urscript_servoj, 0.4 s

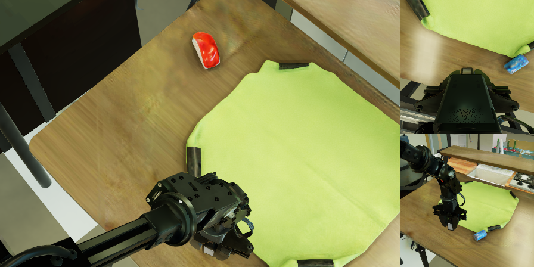R joints -2 -2 42 0 49 -24, 229 -16 55, -3 0 -100, 37 -93 -1, 21. Camera 93 -144 790, 28 31 -91, 74 -67 0
servoj([-0.0394, -0.0341, 0.7355, -0.0031, 0.8531, -0.4168])
rq_move(151)

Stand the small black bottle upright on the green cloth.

servoj([-0.0377, -0.0672, 0.7298, -0.0038, 0.8654, -0.4183])
rq_move(255)
